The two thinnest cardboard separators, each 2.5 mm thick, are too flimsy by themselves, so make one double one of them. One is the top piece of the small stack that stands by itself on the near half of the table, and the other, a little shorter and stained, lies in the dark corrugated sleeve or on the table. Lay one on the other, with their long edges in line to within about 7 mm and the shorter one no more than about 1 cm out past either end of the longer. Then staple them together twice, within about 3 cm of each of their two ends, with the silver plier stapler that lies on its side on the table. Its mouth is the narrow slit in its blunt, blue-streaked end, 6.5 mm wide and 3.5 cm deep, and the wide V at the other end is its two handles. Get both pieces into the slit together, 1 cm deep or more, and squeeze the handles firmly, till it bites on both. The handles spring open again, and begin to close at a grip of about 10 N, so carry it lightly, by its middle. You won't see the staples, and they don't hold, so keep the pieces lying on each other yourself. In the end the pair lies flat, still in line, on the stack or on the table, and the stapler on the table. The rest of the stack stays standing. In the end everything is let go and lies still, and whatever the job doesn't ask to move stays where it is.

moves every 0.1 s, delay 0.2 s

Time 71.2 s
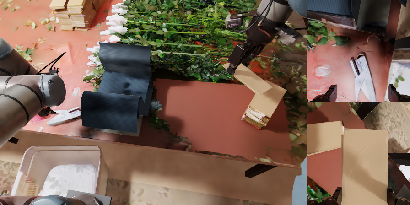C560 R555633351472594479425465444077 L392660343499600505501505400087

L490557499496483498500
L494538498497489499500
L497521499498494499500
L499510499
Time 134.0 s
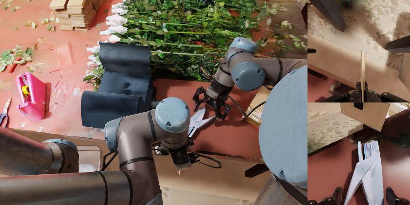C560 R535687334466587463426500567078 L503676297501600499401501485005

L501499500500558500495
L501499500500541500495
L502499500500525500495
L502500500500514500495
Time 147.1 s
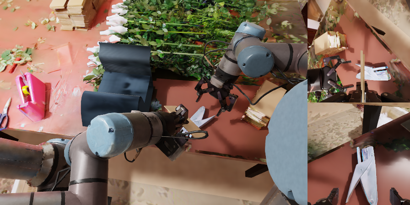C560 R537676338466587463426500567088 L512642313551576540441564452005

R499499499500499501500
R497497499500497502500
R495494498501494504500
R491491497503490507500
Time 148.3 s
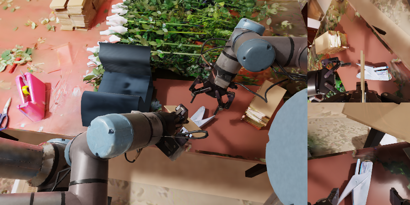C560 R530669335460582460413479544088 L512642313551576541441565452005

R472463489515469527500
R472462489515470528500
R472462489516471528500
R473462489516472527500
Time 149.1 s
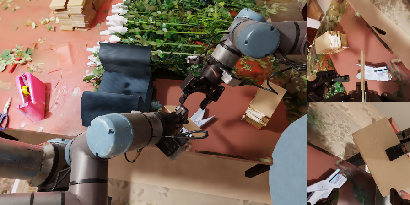C560 R517652329447571455423437492088 L513642313551576540441565452005

R482472492513482520500
R484476494511485517500
R487480495509488513500
R491485497507492510500
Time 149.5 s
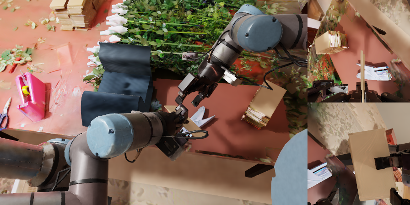C560 R512645327442566453439426471088 L513642313551576540441565452005

R494490498505495506500
R496494499503497504500
R498496500502498502500
R499497500
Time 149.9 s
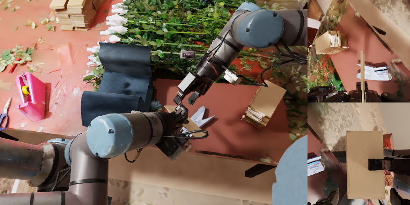C560 R510641326440564452449423462088 L513642313551576540441565452005

R499498500
hold
hold
hold
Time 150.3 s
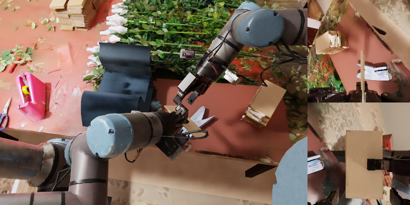C560 R510641326439564452450423460088 L513642313551576540441565452005

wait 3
R499503498
R497505496
R496506494
R495507492
R494507492
R495507492
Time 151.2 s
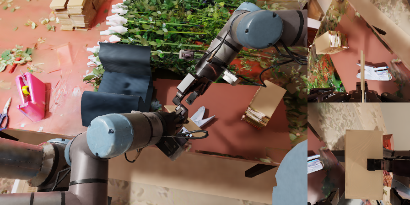C560 R509641325439564452450423460088 L513642313551576540441565452005

R495507493500499501500
R495506493
R496506494
R496505494
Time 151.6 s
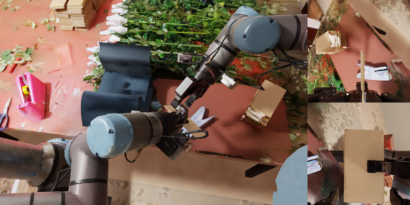C560 R508643324439564452450423460088 L513642313551576540441565452005

R497505495
R497504495
R497504496
R498503496
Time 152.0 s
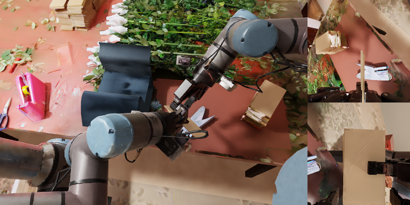C560 R507644322439563452451423460088 L513642313551576540441565452005

R498503496
R498503496
R498503496501500500500
R498503496
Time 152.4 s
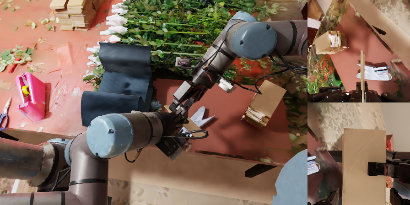C560 R506644322439563452451423459088 L513642313551576540441565452005

R498503496
R498503496
R498503496
R498503496
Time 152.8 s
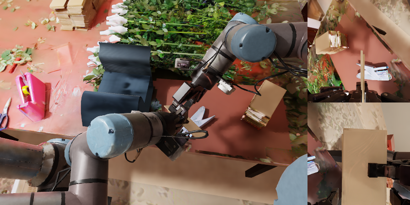C560 R506645321439564453451423459088 L513642313551576540441565452005

R498503497
R499502498
R499502498
R500501499500499500472
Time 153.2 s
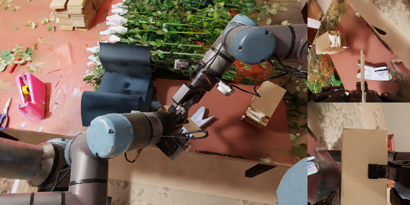C560 R505645320439564453451423459088 L513642313551576540441565452005

R500501499500499500472
R500501499500499500472
hold
R500501499499500500484
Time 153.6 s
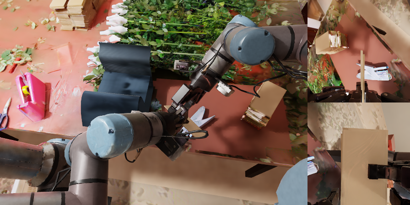C560 R505646320440564453451423458082 L513642313551576540441565452005

R500501499499500500484
R500501499499500500484
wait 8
L500500500500500500531
L500500500500500500531
L500500500500500500531
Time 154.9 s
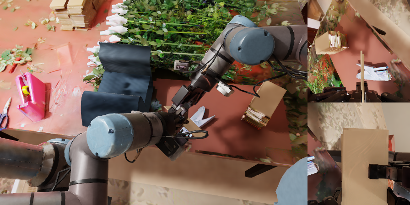C560 R505646320440564452452423458077 L513642313551576540441565452005

L499500500500500500531
L499500500500500500523
L500500500500500500509
hold
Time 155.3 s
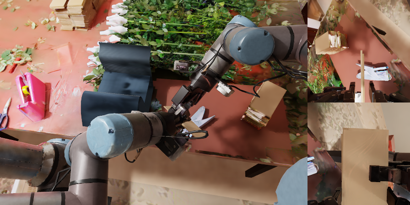C560 R505646320440564452452423458077 L513642313551576540441565452032

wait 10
L498496498
L495488494
L489477488
L483467483
L477461480
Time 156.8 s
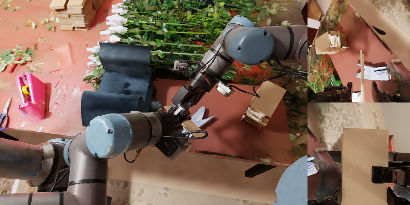C560 R505646320440564452452423459077 L512641312551576540441565452036

L474462480
L476468484
L482478489
L489486494
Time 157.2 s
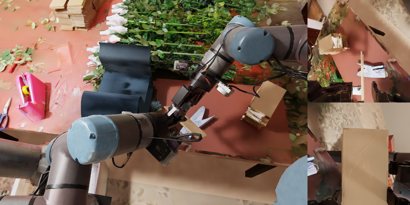C560 R505646320440564452452423459077 L507633308551576540441565452036

L494492497
L497496499
L499497499
hold
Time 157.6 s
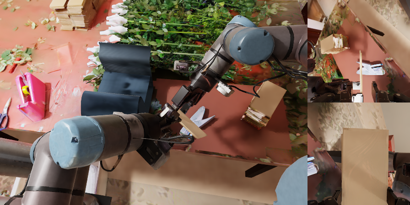C560 R505646320440564452452423459077 L504629306551576540441565452036

hold
hold
hold
hold
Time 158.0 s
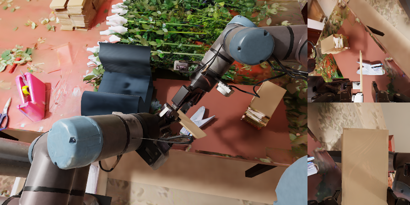C560 R505646320440564452452423459077 L503628306551576540441565452036

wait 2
R502500501500501499490
R510503505500503496490
R522506512500507491490
R537511519499511485490
R553515526499517479490
R569518533499523474490
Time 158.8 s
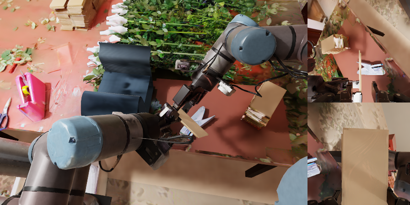C560 R507646321441566454448425460077 L504628306551576540441565452036

R583519539499529469490
R597518542500534466490
R608516544500539463490
R617513544501544462490
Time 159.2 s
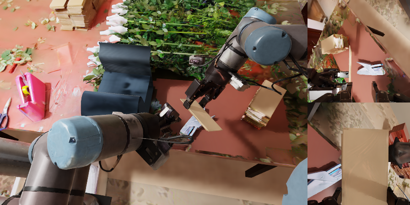C560 R522650329448577463428437471077 L504628306551576540441565452036

R623508542502548462490
R626503538503550463490
R625498533505550465490
R620494527506549468490
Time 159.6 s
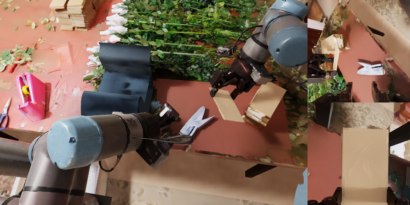C560 R549654339464591479407464500077 L504628306551576540441565452036

R611491521506546471490
R598489515506541475490
R580489510506535480490
R559491505505526486490
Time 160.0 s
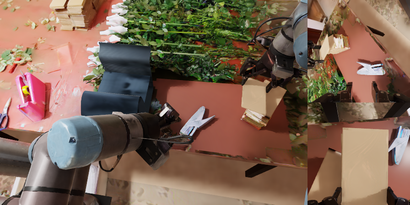C560 R578653347485599493408489537077 L504628306551576540441565452036

R538494503503517491490
R522496501502509495490
R511498500501505497490
R505499500
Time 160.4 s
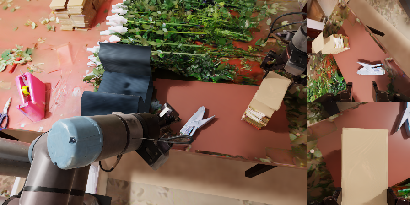C560 R594651349498600499419499558077 L504628306551576540441565452036

R502500499
hold
hold
hold
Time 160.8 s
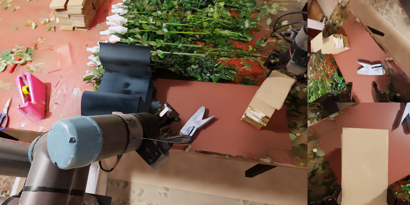C560 R596650349500600500420500561077 L504628306551576540441565452036

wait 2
R500505500
R500509501
R500513501
R500516501
R500516500
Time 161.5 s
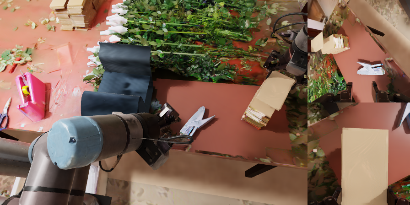C560 R596651349500600500421500561077 L504628306551576540441565452036

R500516500
R500515500
R500513500
R500512500
